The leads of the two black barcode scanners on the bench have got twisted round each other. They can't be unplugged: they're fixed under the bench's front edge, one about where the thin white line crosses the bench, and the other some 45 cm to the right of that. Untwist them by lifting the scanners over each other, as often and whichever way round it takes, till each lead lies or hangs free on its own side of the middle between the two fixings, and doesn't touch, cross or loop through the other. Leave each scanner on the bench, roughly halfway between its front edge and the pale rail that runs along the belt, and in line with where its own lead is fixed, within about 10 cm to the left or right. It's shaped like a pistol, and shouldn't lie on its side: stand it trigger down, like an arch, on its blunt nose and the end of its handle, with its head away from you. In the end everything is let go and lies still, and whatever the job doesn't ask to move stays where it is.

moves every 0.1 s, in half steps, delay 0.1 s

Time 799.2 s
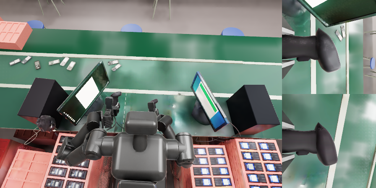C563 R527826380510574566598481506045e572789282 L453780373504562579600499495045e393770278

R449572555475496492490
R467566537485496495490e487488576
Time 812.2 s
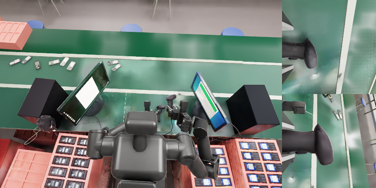C563 R559774365470558575595528517044e602774261 L536839383546568558589460477061e438787307

R601492505492502517490e542456476 L502498504
R575492505495502513490e540456480 Le492494517
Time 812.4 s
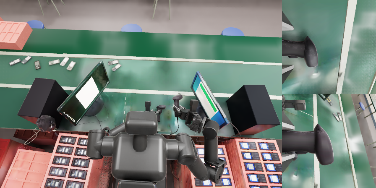C563 R570773365464558573592536517044e606770258 L536839383546568558589460477061e438787307

R536500499 Le492494517
R520502500 L496500504
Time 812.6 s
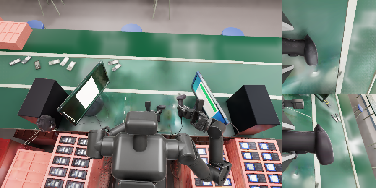C563 R575772365461557572590540517044e609767257 L537839383547567558588459476061e438787308

R506500501
R506500501
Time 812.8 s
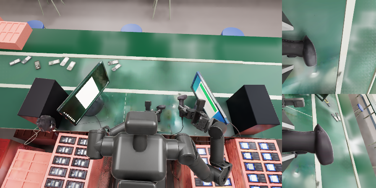C563 R576772365461558572590541516044e609766256 L537839383546567558588460476061e438787309

R506500501
R504498502
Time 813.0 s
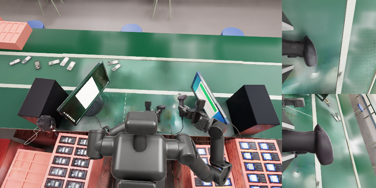C563 R577773365461558572590540516044e609766256 L537839383546567558588460476061e438787309

hold
hold
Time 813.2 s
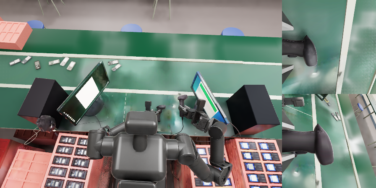C563 R577772365462558572590540516044e609766256 L537839383546567558588460476061e438787309

hold
L506514499500504498500
L512528499500506498500
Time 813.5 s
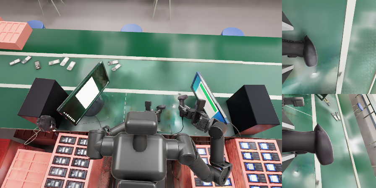C563 R577772365462558572590540516044e609766256 L537839383546567558588460476061e438787309

L520540496500508500500
L528542495500510500500
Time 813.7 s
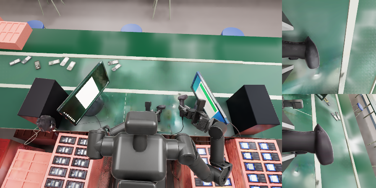C563 R577772365462558572590540516044e609766256 L538844383548567556588460474061e439786310

L526536498498506498495
L520528500500502498495
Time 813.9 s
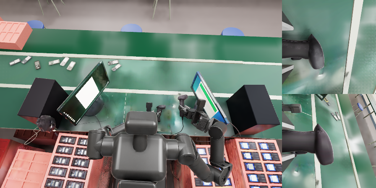C563 R577772365462558572590540516044e609766256 L540848383549568555587460472061e441786310

L520524498500502498495e517496514
L520524496e516494517
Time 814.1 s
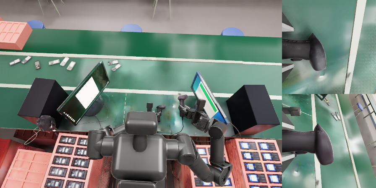C563 R577772365462558572590540516044e609766256 L541851383549568555587460472057e443786311

L510512501502502500464
L504502500502502500464
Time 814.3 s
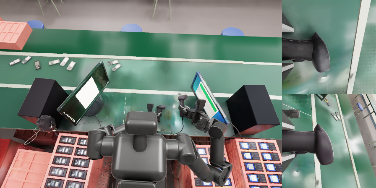C563 R577772365462558572590540516044e609766256 L542853383549568555587460472051e444786313

L500500500500502500475
L498500500500500500478
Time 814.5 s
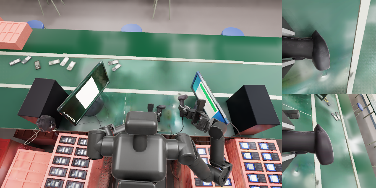C563 R577772365462558572590540516044e609766256 L543853383550567555587460471043e445786313

L500500500500500500478
L500500500500500500478
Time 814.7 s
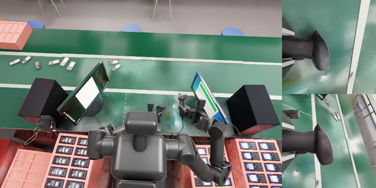C563 R577772365462558572590540516044e609766256 L543853383550567555587460471044e445786313

hold
R499520506499500506490 L500478500
R497538512497500514490 L500454500
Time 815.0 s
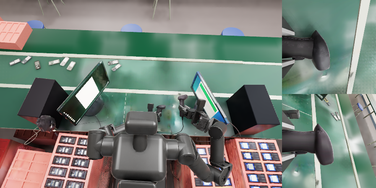C563 R577773366461557572590540516044e609766256 L542852383549568555587460471044e444786313

R492572521495498531490 L498422498510502497490
R491594527492496541490e470524499 L492404499518506496490
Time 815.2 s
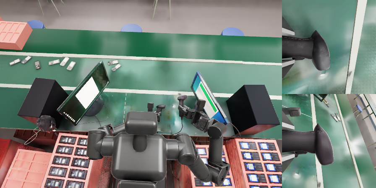C563 R577778367457556571587546516044e606769256 L542847382549567555587460471044e442785313

R487614531490496547490e480516504 L479400490532510497490
R489626529488496547490 L470400485546512498490
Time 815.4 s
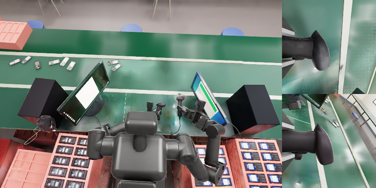C563 R576787371448549570579560516044e603772257 L540837383551562560586462466044e436785313

R485630530487496551490 L466412477552512497490
R485624534489496549490 L466422475552512495490
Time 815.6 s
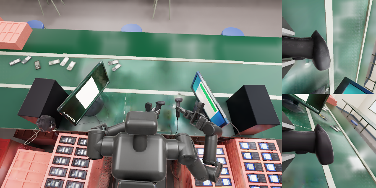C563 R575800374439542567567573515044e602774259 L537827382554550568584469456044e429784311

R485624536489496549490 L465426473550514495490
R485622538489494549490 L463426473550514497490
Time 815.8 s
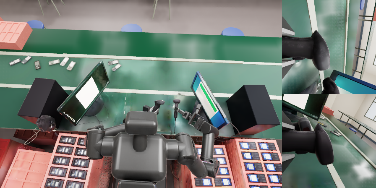C563 R574812377431532565552584513044e601776265 L533819380557535574582478447044e422783309

R489606531492496539490 L458422476552512499490e443486471
R492588527492498527490 L454420476550512499490e445482471
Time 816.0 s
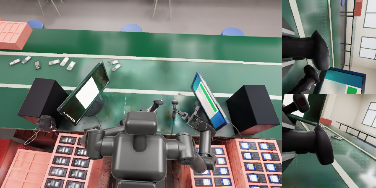C563 R573824380425523563537592511043e600778274 L529811378561520577580489440044e416781307

R494572517496498516490 L438412478548508501490
R493564511499498506490 L428406483549504505490
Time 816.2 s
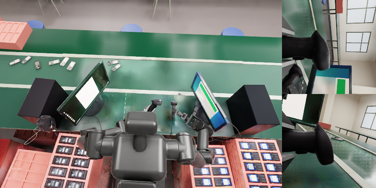C563 R573833381423518562530595509043e599779281 L524802376563506577577501436044e411779305

R495550507 L416406488541498510490
R492540503 L411408492534494515490
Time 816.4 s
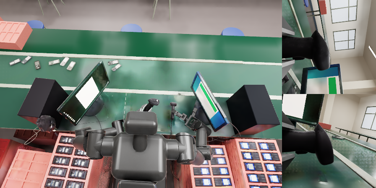C563 R573839382423517562528595509043e598779286 L516793374564495577577513437044e403775304

R494530503 L403410499524486518490
R494528503 L398416502516480521490e421426469
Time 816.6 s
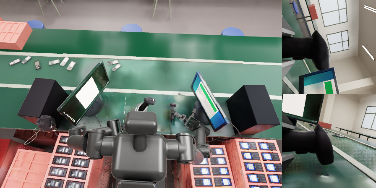C563 R573843382423517562528595509043e597780288 L507784374562491578577524442044e395768303

R494522503 L396420500510478521490e424418465
R494518503 L394426500504476522490
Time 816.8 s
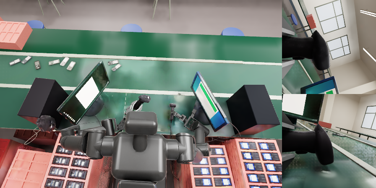C563 R573845382423517562528595509043e597780290 L496776375556491582579533449044e387760300

R496510500 L394426500504476524490
R496504500 L396422500506476524490
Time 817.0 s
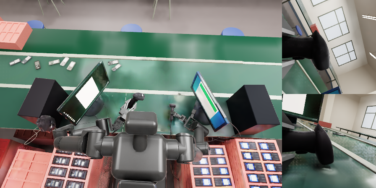C563 R573847382423517562528595509043e596780292 L485769375549495587581540457044e380750298

R494500501 L396426502504474524490
R494500501 L396424502504474524490
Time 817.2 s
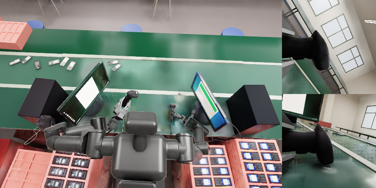C563 R573847382423517562528595509043e596780292 L474762375541498591581547465044e374738296

R494500501 L404426503506478524490
R496500500 L410430502506480524490
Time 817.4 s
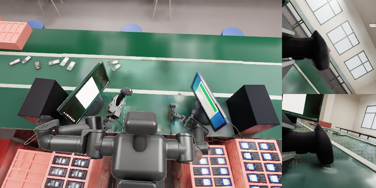C563 R573847382423517562528596509043e596780292 L461754376530500595579555475044e371719294

L434446502506484518490
L456458502505490512490
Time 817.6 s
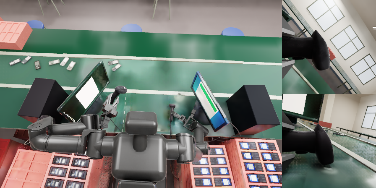C563 R572847382423517561528596509043e596780292 L455750376525501597577560479044e370710293

L480478500502496504490e506454497
L494488501e505478506
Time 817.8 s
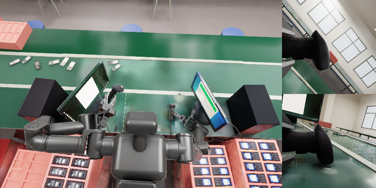C563 R572847382423517561528596509043e596780292 L451746376523501597576562482044e371703291

L502502498
hold
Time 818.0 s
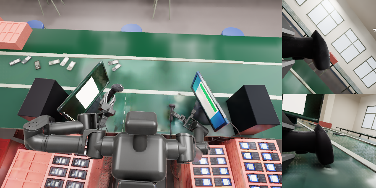C563 R572847382423517561528596509043e596780292 L451746376522500597576563482044e371701291

hold
hold
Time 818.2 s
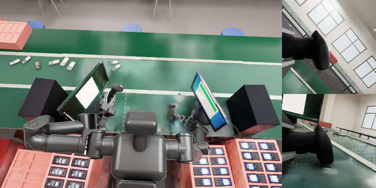C563 R572847382423517561528596509043e596780292 L451746376522500597576563482044e371701292

hold
R500498500500500500514 L502518502498494504490
R500498500500500500512 L505538506497490508490
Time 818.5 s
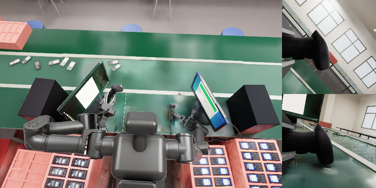C563 R572847382423517561528596509044e596780292 L451747376521501598575564483044e371703292

R500498500500500500510 L515572509493482513490
L519594510492476517490
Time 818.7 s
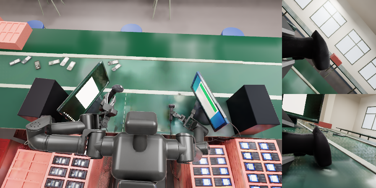C563 R572847383423516561528596510053e596780292 L450752377516503599573567486044e371712294

R520498496 L527612511489472515490
R539492492 L525620514490470517490
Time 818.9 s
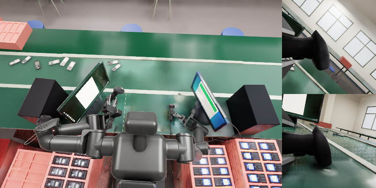C563 R572847382423516561528596510054e596780292 L451762378506506600568573491044e373733297

R551478487 L529626513488468517490
R551466485 L530624515488468519490e624668492
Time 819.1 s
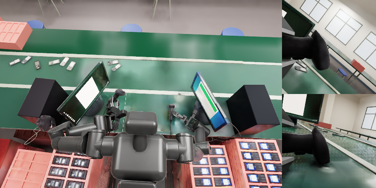C563 R578845381423516561527596509054e599778292 L453778380490511599561579498044e385757299

R535436471499502494500 L530624515488470521490e633642479
R520410460501502486500 L527636509484468520490
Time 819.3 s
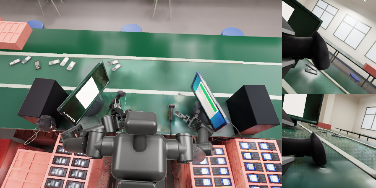C563 R581841380423517562528596509054e601777288 L455786382481510598556583502044e394769299

R507416447501504468500 L527636509484468522490
R503434447499506452500 L527630511486468523490
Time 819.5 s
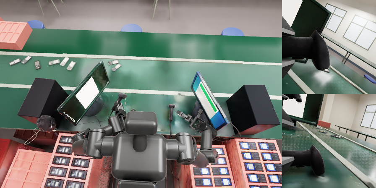C563 R583830376427526563539592508054e604775274 L457803384465514593547588505044e410781297

R495444446501506448506 L525626512488468523490e643558480
R495446452501506446506 L523624514488468521490e651544482
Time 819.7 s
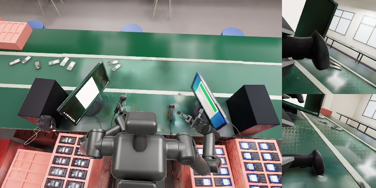C563 R583825373433536565552585507055e604773265 L458811385456513589540591507043e420785296

R494458460502506454507e473490424 L522618502485476513490
R495462468503504464500e473494444 L518596502489482511490
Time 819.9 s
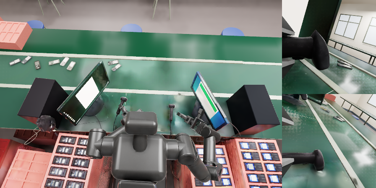C563 R583821369442548566568573506059e602772256 L460824386446513584533594507043e433789295

R494480482500502482500 L509570505497490508490
R497492494 L507562505e546502500
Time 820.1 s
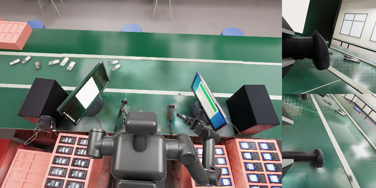C563 R582818366449553567575566505061e600771251 L461833386442513580529595506043e441790296

L502548502e532502495
L503548494
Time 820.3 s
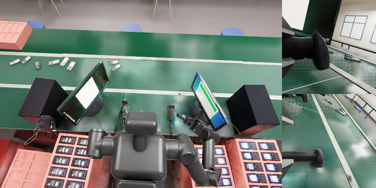C563 R582817366449554567576565505062e600771251 L461838387441511580528596507043e445790296

L502536498
L502528502
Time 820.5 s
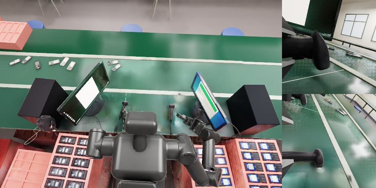C563 R582817366449554567576565505062e600771251 L461842386441512580528596506043e446790296

L504522504
L502520504
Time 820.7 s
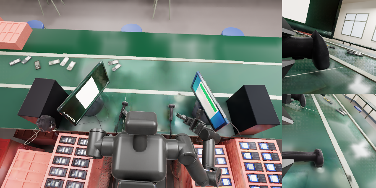C563 R582817366449554567576565505062e600771251 L461845386441512580528596506043e447790297

L502510504498500500514
L504502502498500500513
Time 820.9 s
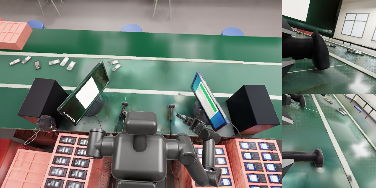C563 R582817366449554567576565505062e600771251 L461847386441512579528596506044e448790297

L504500502500500498511
hold
